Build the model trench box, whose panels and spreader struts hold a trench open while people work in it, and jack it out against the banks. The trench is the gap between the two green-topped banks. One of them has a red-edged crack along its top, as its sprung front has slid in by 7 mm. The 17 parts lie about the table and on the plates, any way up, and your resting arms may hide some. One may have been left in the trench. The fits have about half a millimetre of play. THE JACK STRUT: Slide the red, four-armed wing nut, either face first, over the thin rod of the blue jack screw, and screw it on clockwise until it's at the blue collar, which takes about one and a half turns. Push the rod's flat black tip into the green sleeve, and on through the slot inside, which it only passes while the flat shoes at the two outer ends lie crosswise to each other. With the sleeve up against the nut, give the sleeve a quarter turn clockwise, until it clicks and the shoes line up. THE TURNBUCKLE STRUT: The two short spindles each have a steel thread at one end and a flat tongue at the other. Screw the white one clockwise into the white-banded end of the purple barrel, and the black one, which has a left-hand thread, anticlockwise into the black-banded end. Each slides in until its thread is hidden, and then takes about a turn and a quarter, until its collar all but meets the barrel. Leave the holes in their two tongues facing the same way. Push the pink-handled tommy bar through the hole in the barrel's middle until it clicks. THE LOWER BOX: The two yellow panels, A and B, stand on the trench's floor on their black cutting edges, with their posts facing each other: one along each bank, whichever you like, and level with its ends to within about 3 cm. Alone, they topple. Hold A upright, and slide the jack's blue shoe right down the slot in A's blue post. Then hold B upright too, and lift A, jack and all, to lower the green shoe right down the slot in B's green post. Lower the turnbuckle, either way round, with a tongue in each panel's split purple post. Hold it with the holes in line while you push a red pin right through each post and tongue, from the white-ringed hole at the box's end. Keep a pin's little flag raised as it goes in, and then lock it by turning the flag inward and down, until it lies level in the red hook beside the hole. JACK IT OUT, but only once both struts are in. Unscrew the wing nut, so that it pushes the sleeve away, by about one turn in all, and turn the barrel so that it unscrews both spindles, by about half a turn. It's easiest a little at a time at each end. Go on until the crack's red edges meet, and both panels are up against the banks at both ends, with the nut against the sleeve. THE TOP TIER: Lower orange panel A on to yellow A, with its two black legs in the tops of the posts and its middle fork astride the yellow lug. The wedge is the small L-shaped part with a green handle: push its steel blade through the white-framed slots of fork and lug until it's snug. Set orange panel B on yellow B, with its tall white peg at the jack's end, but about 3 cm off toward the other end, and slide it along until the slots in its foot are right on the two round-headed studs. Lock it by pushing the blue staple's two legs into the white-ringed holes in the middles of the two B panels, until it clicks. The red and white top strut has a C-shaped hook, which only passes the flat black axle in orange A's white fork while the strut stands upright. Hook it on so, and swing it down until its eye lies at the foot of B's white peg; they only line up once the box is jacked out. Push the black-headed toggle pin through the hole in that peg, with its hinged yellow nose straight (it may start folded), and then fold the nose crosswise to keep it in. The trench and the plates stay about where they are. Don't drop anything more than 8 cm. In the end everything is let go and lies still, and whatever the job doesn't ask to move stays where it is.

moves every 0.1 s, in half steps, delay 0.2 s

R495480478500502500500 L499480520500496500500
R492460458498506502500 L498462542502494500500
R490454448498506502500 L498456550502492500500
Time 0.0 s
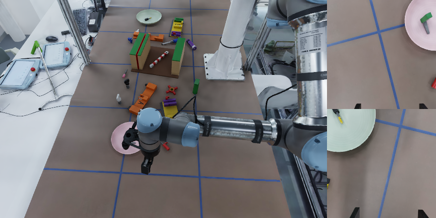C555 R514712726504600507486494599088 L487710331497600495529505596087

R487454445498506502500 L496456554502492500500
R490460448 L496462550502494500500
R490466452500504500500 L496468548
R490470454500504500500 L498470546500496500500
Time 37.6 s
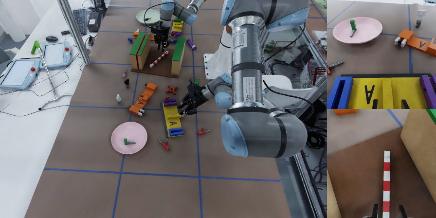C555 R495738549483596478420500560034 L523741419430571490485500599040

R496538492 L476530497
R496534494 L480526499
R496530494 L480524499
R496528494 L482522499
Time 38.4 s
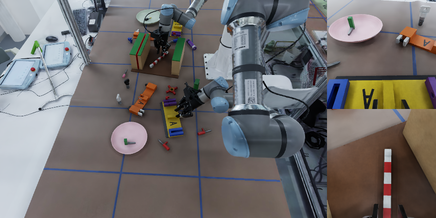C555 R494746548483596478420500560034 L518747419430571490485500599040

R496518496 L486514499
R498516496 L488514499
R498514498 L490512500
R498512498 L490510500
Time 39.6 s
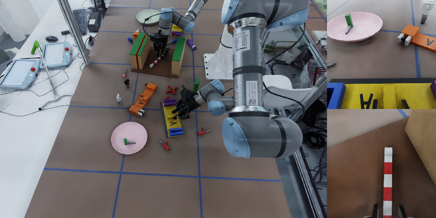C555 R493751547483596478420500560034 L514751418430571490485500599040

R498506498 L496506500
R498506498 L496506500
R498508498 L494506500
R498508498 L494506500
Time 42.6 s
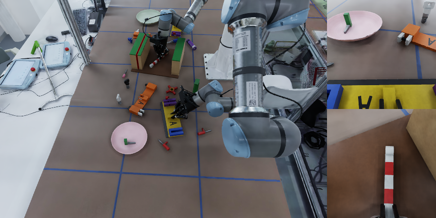C555 R492753546484596478420501560014 L513752418430571490485500599021

R500342502 L491402532502502496490
R502328504 L483394565504502494490
R502320504 L476388589506504492490
R502358502 L480412577504504492490
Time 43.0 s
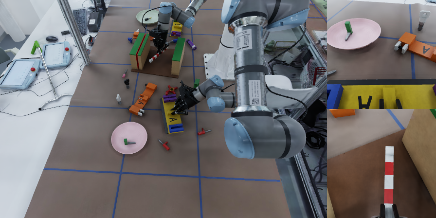C555 R492739546484596478420501560014 L512743420431571490485499599021

R506400508 L483430569504504494490
R511440514 L487450555502502496490
R513466517 L488462549502502496490
R515480521 L490466545
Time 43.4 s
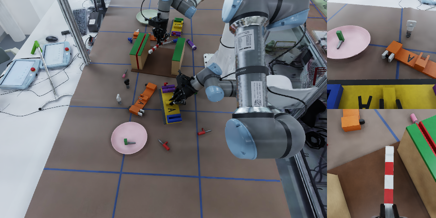C555 R492721546484596478420501560014 L510732429433574492487498599021

R517488527 L490470543
R517492527 L490470543502502498490
R517492529 L490470543
R515494525 L490474539502500498490
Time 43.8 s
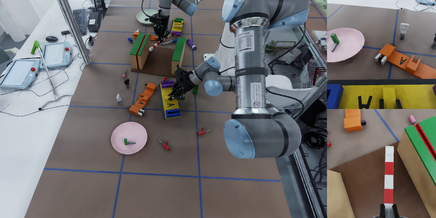C555 R494718548484596478420501560014 L509728434434575493487498599021

R519496529 L490474539502500498490
R522496533 L490476539502500496490
R524496537 L490476541
R526496539 L490476543
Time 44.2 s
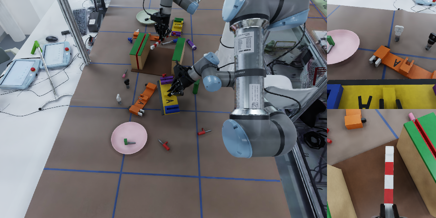C555 R496717551484596478420501560014 L507725439434575494488497599021

R528498541 L490476543502502498490
R530498541 L490476545
R530498541 L490476545502502498490
R528498537 L490478539
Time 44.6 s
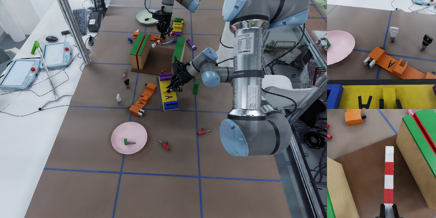C555 R499717555484596478420501560014 L506723444435576494488497599021

R528498537502498500490 L490480539502502498490
R528498537 L490480541
R528500537 L490480543502502498490
R530500539500496500490 L490480545
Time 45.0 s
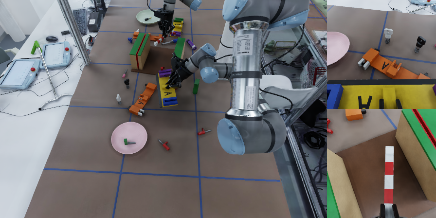C555 R501716559484596478420501560014 L505721448436577495489497599021

R530502541 L488480545502500496490
R530500541 L488480545
R530500541500496500490 L488478545
R528500535 L490480541502500498490
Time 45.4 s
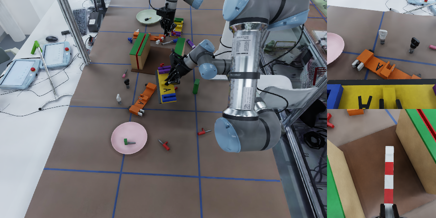C555 R505716564484596478420500559014 L504719454437577496489496599021

R528500535500494500490 L490482541
R528502535502494500490 L490482541502502498490
R528502537502492500490 L490484543
R528502539502492500490 L490484543
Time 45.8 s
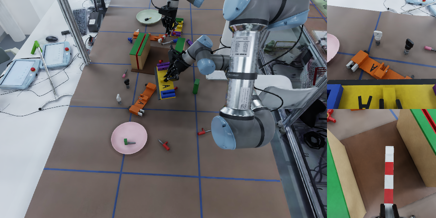C555 R508716569485596478419500558014 L502716459437578497489495599021

R530502541500490500490 L490486543502502498490
R530502541500490500490 L488486545
R530502541500490498490 L488486545
R528502535500490498490 L490486539502500498490
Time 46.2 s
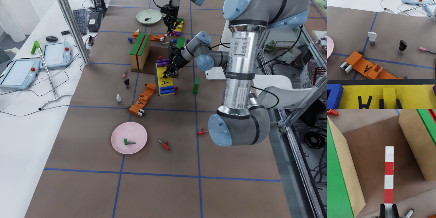C555 R511717573485596478417500556014 L501715464438578498490495599021

R528502535500490498490 L490486539
R528502535500492500490 L490488541502500496490
R528504537500492500490 L488488543
R528504539500492500490 L488488545
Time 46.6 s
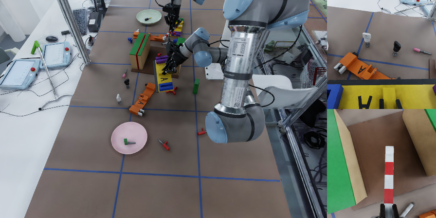C555 R514717578487596477415500552014 L500713470439579499490494599021

R530504539502490500490 L488488545
R530504541502490500490 L488488545500502498490
R530504541502490500490 L488488545
R528504535500492500490 L490488539
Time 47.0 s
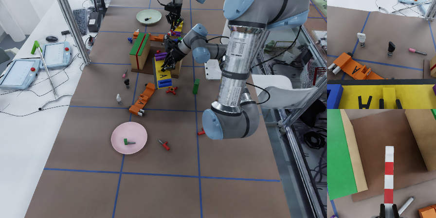C555 R517717582487596477413500549014 L498711475440580499490493599021

R528504535500492498490 L490490539502502498490
R528504535500492498490 L490490541
R528504537500492498490 L488490543
R530506539500490500490 L488490545502500496490
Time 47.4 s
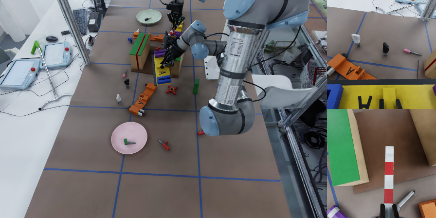C555 R520718586488597477411500546014 L497710481440580500491493599021

R530506539500490500490 L488490545
R530506539500490500490 L488490545
R530506539500490500490 L488490545
R528504535500492500490 L490490541500502498490
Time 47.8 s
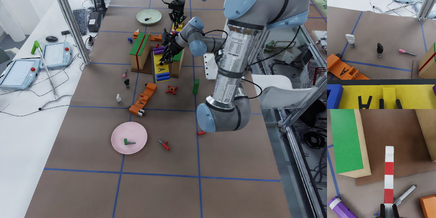C555 R523719591489597477409500543014 L496709486441581501491492599021

R528506535500492500490 L488492541
R528506535500492498490 L488492541
R528506537500492498490 L488492543502502498490
R528506539500492498490 L488492545
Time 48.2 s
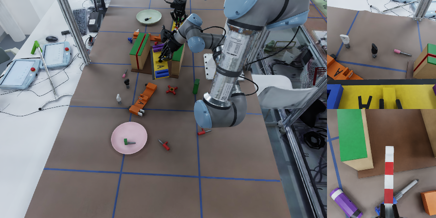C555 R526719595490597476408500540014 L494708491442581501491492599021

R530506539500492500490 L488492545
R530508541500490500490 L488492547502500496490
R530508539502490500490 L488492547
R526506535502492500490 L490492541
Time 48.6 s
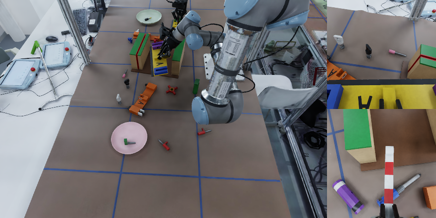C555 R530720600491597476407500536014 L493707497443582502492492599021

R526506535502492500490 L488492541
R526508535500492500490 L488494541500502498490
R528508537500492500490 L488494543
R528510539500492500490 L488494545502502498490
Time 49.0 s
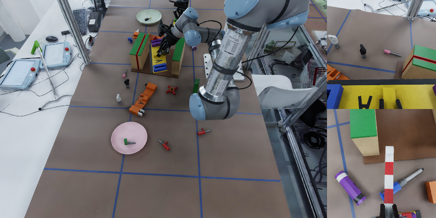C555 R533721604492597476406500533014 L492706502444583503492491599021

R530510539500490500490 L488494545
R530510539500490500490 L488494547502502496490
R530510539500490498490 L488494547
R526508535500492498490 L488494541
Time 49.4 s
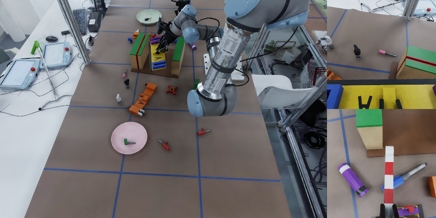C555 R535722608492597476405500530014 L490706507444583504493491599021

R526508535500492498490 L488494541
R526510535500492500490 L488494541502500498490
R528512537500492500490 L488496545
R528512539500492500490 L488496545502500496490
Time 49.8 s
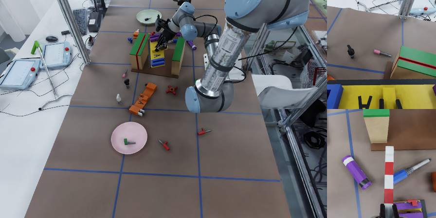C555 R539723613494597475403500526014 L489705513446584504493490599021

R528514541500492500490 L488496547
R528514541500490500490 L486496547
R528514541500490500490 L486496547502502498490
R526512537502492500490 L488496541
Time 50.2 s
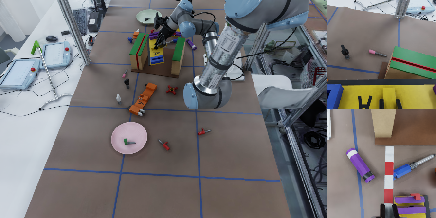C555 R542725617494597475403500523014 L487705518447584505493490599021

R526514537502492498490 L488496543502502498490
R526514537502492498490 L488498543
R526516539500492498490 L488498545502502496490
R528516539500490500490 L488498547
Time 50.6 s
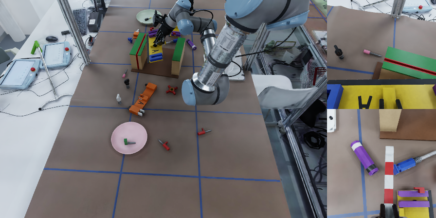C555 R544726620495597475402500519014 L486704523447585506494489599021

R528518541500490500490 L486498549502502496490
R530518541500490500490 L486500549
R528518541500490500490 L486500549504502496490
R526516537500492500490 L488500543
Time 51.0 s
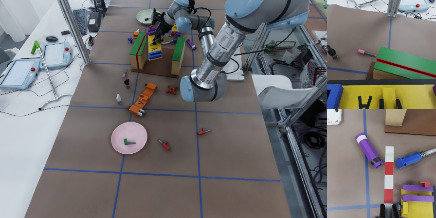C555 R548728625497597475401500515014 L484704529449586507494489599021

R526516537500492500490 L490500539
R526518537500490500490 L490500535502502496490
R526520537500490500490 L489502533
R526520539500490498490 L489502533
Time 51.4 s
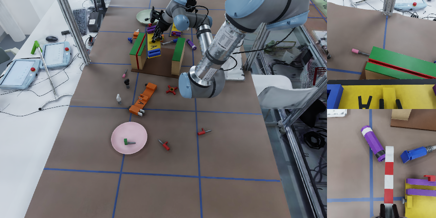C555 R550730629497597474401500512014 L483704534450586508495488599021

R528522539500490498490 L489502533502502496490
R528522541500490498490 L491502532
R528522541500488500490 L491504532
R524518535502490500490 L493502526504500498490
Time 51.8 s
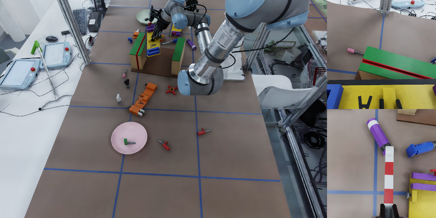C555 R553732633498596474400500508014 L482705538451587509495487599021

R524520533502490500490 L495502518508490498490
R524520533500490500490 L497500512514480497490
R524524535500490500490 L496500506518470495490
R526526535500488500490 L498498504520464495490
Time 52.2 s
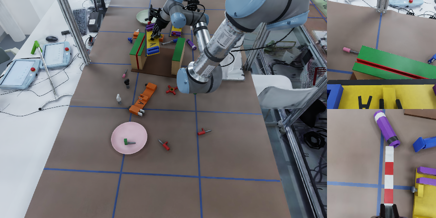C555 R556734637500596474400500503014 L481705541452587510495486599021

R526528537500488500490 L498498502522462495490
R526528537500488500490 L498498500522460495490
R526528537500488500490 L500498500522460495490
R521522531500490498490 L500498500518468497490
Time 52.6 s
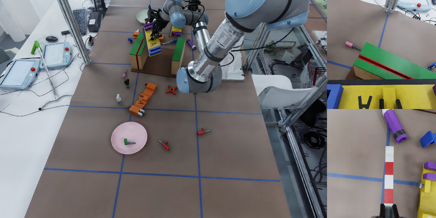C555 R559738641501596474400500498014 L481705542453588510481478596021

R519524531500490498490 L500498500522462495490
R519528529500488498490 L500498500524456495490
R521532531500488500490 L500498500528448495490
R521534531500486500490 L500498500532442493490
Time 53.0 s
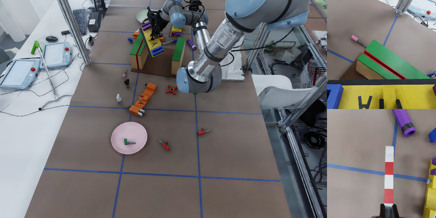C555 R561741645502596473400500494014 L481705542453588510466471589021

R521532529500486500490 L500498500530444495490
R515536523500490500490 L500498500534436492490
R511540518500494500490 L500498500538430492490
R507544512 L500498500542422492490
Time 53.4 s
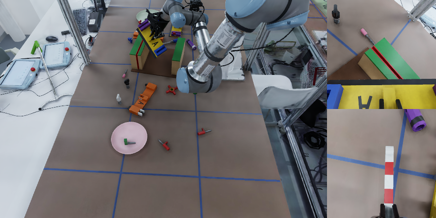C555 R563744648503596473401500489014 L481705542453588510449463577021

R504540504 L500500500538430492490
R502540502 L500500500548412490490
R502538500 L500500500557396487490
R500532500 L502500500567378485490
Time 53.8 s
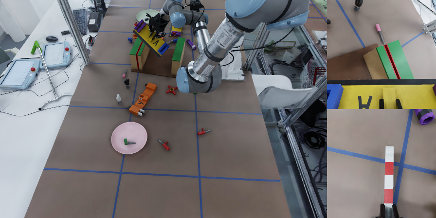C555 R565749650504596473401500486014 L481705542453587510428455553021

R500526500 L502500500573366485490
R500520500 L500500500577358482490
R502514500 L500500498579354482490
R502510500 L502500498579354482490
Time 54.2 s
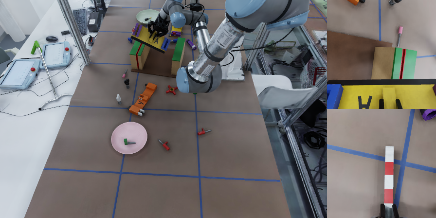C555 R565753650504596473401500486014 L480705542453587510412453497021

R502506500 L500500498579352482490
L500500498579352482490
L500500498579352482490
L500510500561388487490
